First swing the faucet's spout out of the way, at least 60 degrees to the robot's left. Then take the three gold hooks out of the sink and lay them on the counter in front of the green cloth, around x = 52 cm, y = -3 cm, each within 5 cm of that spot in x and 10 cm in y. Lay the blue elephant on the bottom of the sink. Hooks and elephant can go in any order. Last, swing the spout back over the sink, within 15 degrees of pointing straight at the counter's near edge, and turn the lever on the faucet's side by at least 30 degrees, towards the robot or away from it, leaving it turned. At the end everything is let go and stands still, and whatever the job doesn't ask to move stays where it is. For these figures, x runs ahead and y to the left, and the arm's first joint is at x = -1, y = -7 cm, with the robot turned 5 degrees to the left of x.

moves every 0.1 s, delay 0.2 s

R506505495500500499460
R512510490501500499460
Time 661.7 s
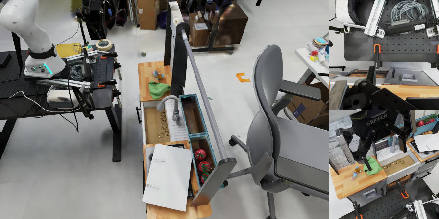C553 R408614476475596484485512598089e308533471

R524522478501500497460
R534531467502500497460
R545542454502499496460
R552548447502499496460
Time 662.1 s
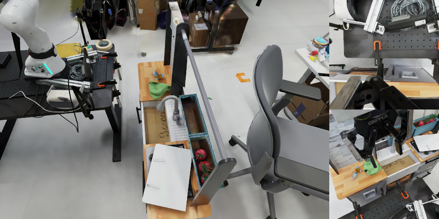C553 R413618473478597486486511598059e312532471

R557552444502499496468
R558553444502498496477
R560553444502498496486
R562550443502498495500
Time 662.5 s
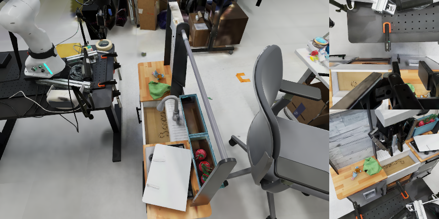C553 R428633459483598490488508599023e326530470

R564549442502498495500
R565550443502498495500
R566551445503499495500
R566552446504499495500
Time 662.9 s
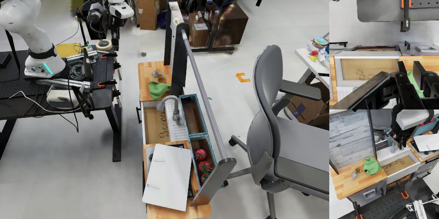C553 R445648443490599492487507599018e345531468

R567552446504499495500
R568553445504499495500
R565551447504499496500
R563549449503498496500
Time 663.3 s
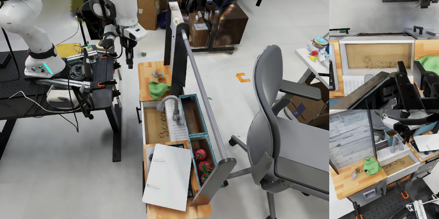C553 R462662429496600496488503599018e366538464

R555542457503498496500
R550536464503498496500
R540527474503499496500
R532519481502499497500
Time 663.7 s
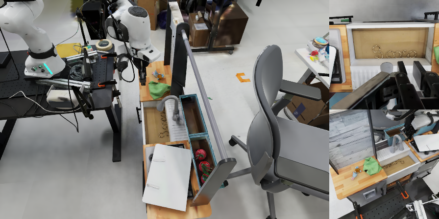C553 R476675415499600498488502599018e383548459

R522511489502499497500
R515505495502498498500
R511501498502498498500
R508500499
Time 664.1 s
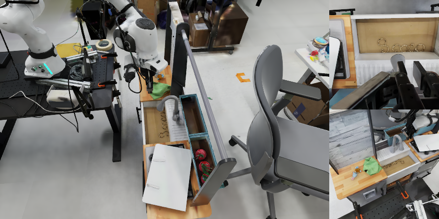C553 R482680411500600499488501599018e389554456

R506500500
R505501500
R504501499
R502501499
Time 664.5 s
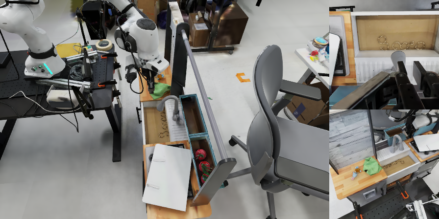C553 R483680411501600500487501599018e390555456

hold
hold
hold
hold
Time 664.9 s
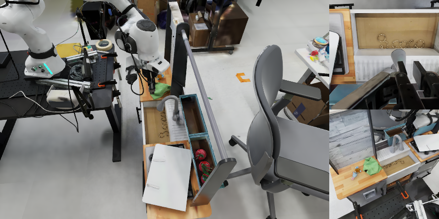C553 R484680410502600500486500599018e390556455

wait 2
R506504497500500498500
R514509493500500496500
R529518485501500490500
R542527478501499486500
R545538476501499486500
R545547477501499487500
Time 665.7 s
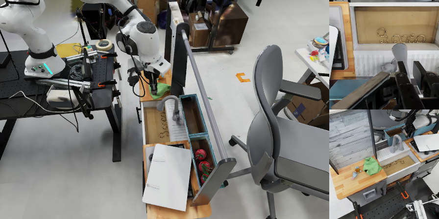C553 R490683409509600502486499599018e392559453

R537550485500499491500
R530550493499499494500
R518537508499500496500
R511524520
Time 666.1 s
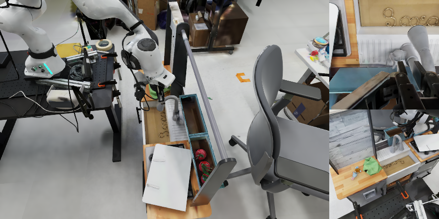C553 R499696404518598504485499599018e398569447

R504510532
R498501539
R497497545
R496496550
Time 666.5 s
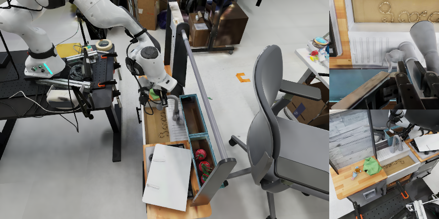C553 R502703410520598505484499599018e401574448

R502494549
R507493545
R508493534
R508494523498502500500
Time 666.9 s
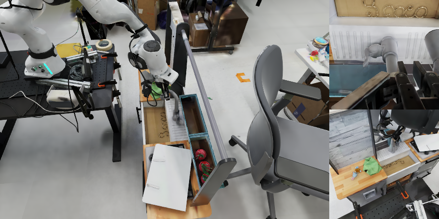C553 R505704425521598505483498599018e402573453

R498497505497502500500
R490501491497502500500
R476507475497502500500
R463514465497502500500
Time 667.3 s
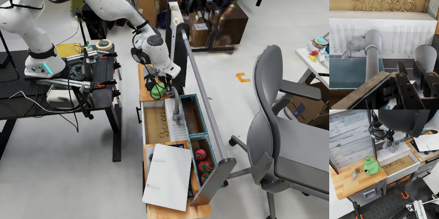C553 R507704431521598506483498599018e403573455

R456527459497503501500
R454537459498503501500
R466553467498506501500
R479567473497508500500
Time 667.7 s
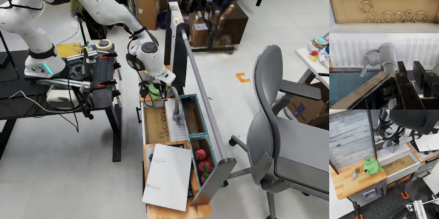C553 R497710418519598504487499599018e403575451

R491579479497509500500
R502586481496510500500
R510585482496510500500
R515582482496509500500
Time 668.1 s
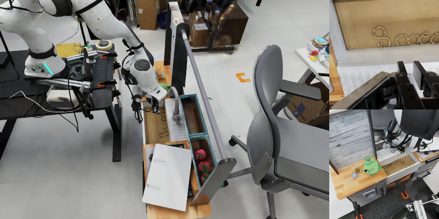C553 R490730411517599501494500600018e405586446

R517570484496507499500
R519559487496504499500
R518543490496503498500
R516531492496502499500
